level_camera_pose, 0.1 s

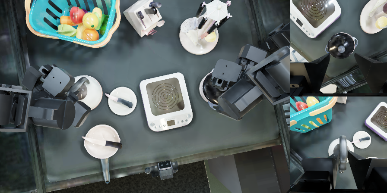R -208 570 57, 25 91 32, 78 1 -62, 16. L 244 567 71, 0 100 3, 40 -2 92, 65. Camera 702, 0 100 7, 100 0 0
R448643264525591532578501438016 L561642268500600503540498592065

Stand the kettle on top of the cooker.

R448641264525591532579501438000 L561642268500600502540498592065
